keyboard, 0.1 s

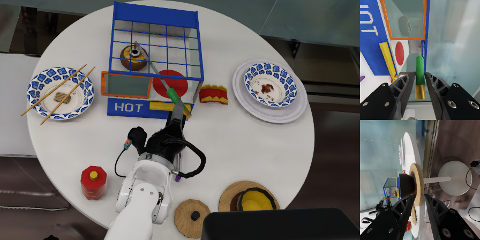R 379 837 175, -20 39 90, 10 92 -38, 18. L 129 681 476, 22 0 98, 0 -100 0, 18. Camera 856, 16 83 53, 98 -19 0

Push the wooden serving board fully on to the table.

R> a1 f1 w5 L> x18
